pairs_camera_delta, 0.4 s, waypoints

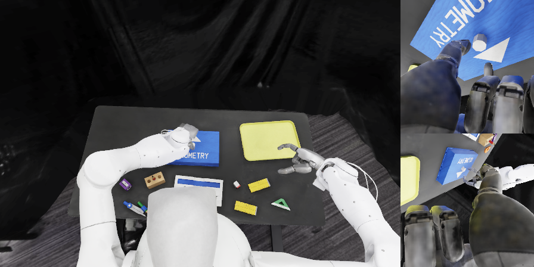R 337 120 984, -72 33 61, -19 75 -63, 96, tips -59 -45 200, -61 -157 197, -22 -77 99, -3 -78 93, 16 -85 82. L -38 42 1160, 0 43 90, 4 -90 43, 39, tips -51 69 199, -52 118 198, -28 75 100, -8 77 94, 9 86 86. Camera 1154, 0 -43 -90

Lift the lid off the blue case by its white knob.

R: position x=+0 y=+0 z=+0 rotation rx=+0.0 ry=+0.0 rz=-0.1 | L: position x=-2 y=+14 z=+20 rotation rx=+0.0 ry=-0.1 rz=+0.1 grip=-1
